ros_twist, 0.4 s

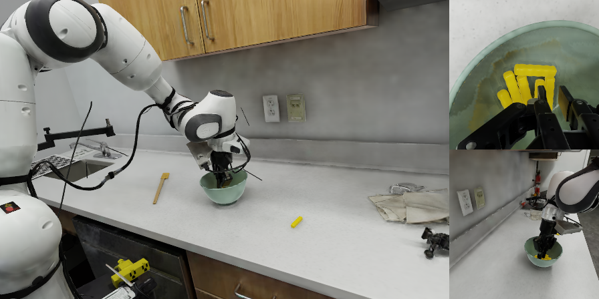R 541 211 50, -1 27 -96, 22 94 27, 19. Camera 107 -544 473, 51 80 -31, 81 -57 -15

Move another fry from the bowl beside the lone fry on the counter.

twist: {linear: {x: 0.019, y: -0.024, z: 0.022}, angular: {x: -0.47, y: -0.46, z: 0.07}}
gripper: {position: 0.019}
